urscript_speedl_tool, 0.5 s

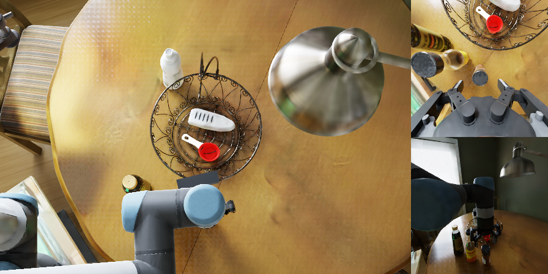R 3 1128 77, 0 100 0, 97 0 23, 85. Camera 1282, 0 97 24, 100 0 0

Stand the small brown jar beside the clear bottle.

speedl(in_tool([-0.003, -0.004, -0.001, 0.00, 0.00, 0.01]), a=5)
rq_move(1)
